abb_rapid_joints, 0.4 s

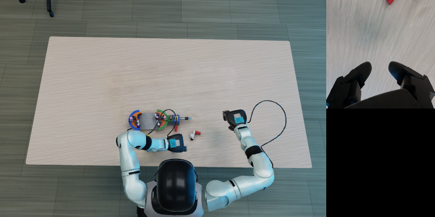R joints -65 -85 80 6 0 3 -12, 323 -262 149, 1 1 -100, 90 44 2, 29, tips -11 63 126, -11 100 124, -47 42 56. L joints -102 33 -130 -14 8 14 33, 202 -13 78, -3 -2 -100, -10 -100 2, 27, tips 11 61 127, 11 96 129, 46 40 54. Camera 59 57 1200, 30 0 -95, 3 -100 1
T_ROB_R: MoveAbsJ [-65.0,-85.4,80.1,6.4,-0.3,3.1,-11.5], vmax, fine, tool0;
T_ROB_R: g_MoveTo 29.4;
T_ROB_R: Set_thumb [-11.4,63.1,126.4];
T_ROB_R: Set_index [-10.9,99.8,124.3];
T_ROB_R: Set_middle [-46.9,42.3,55.7];
T_ROB_L: MoveAbsJ [-101.6,32.9,-130.3,-13.5,8.0,14.3,32.9], vmax, fine, tool0;
T_ROB_L: g_MoveTo 27.2;
T_ROB_L: Set_thumb [11.2,60.9,126.6];
T_ROB_L: Set_index [11.2,96.4,129.4];
T_ROB_L: Set_middle [45.8,39.6,54.2];

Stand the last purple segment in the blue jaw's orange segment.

T_ROB_R: g_MoveTo 35.9;
T_ROB_R: Set_thumb [-11.2,63.8,126.2];
T_ROB_R: Set_middle [-46.9,42.3,55.6];
T_ROB_L: MoveAbsJ [-104.6,31.4,-133.2,-13.9,5.6,15.7,35.2], vmax, fine, tool0;
T_ROB_L: g_MoveTo 33.7;
T_ROB_L: Set_thumb [11.1,61.5,126.5];
T_ROB_L: Set_index [11.0,95.5,129.2];
